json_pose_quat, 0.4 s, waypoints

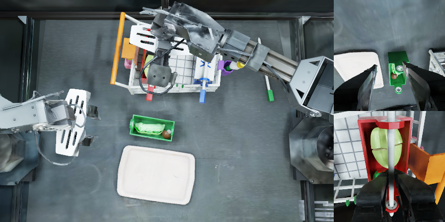R 255 23 150, 2 21 -98, 13 97 21, 5. L 55 180 136, -3 -21 -98, 99 -17 1, 40. Camera 0 1 862, 14 -1 -99, 0 -100 1
{"right": {"position": [0.255, 0.023, 0.150], "rotation": [0.002, 0.066, 0.992, 0.104], "gripper": 0.005}, "left": {"position": [0.055, 0.180, 0.136], "rotation": [0.070, 0.760, 0.642, -0.078], "gripper": 0.040}}

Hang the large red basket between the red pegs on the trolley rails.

{"right": {"position": [0.253, 0.024, 0.118], "rotation": [0.002, 0.068, 0.992, 0.102], "gripper": 0.000}, "left": {"rotation": [0.069, 0.759, 0.642, -0.077]}}
